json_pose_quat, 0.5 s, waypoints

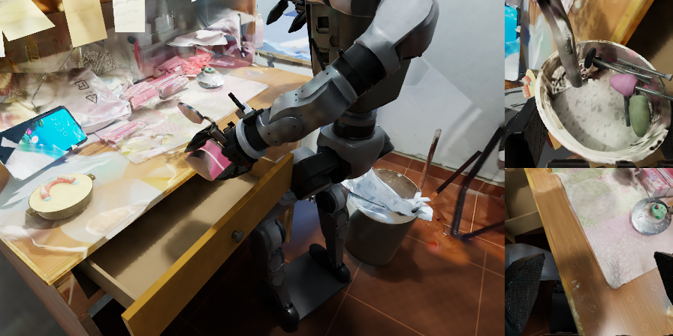R 189 16 271, 3 81 -59, 100 -4 -1, 82. L -24 356 140, 61 52 -60, -36 -49 -79, 68. Camera -422 548 467, 63 -47 -62, -59 -81 0
{"right": {"position": [0.189, 0.016, 0.271], "rotation": [0.318, -0.643, -0.615, -0.326], "gripper": 0.082}, "left": {"position": [-0.024, 0.356, 0.140], "rotation": [0.393, -0.836, 0.317, -0.215], "gripper": 0.068}}

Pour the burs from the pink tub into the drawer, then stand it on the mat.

{"right": {"position": [0.190, 0.017, 0.271], "rotation": [0.318, -0.644, -0.615, -0.326]}, "left": {"position": [-0.023, 0.349, 0.153], "rotation": [0.501, -0.724, 0.447, -0.156], "gripper": 0.027}}
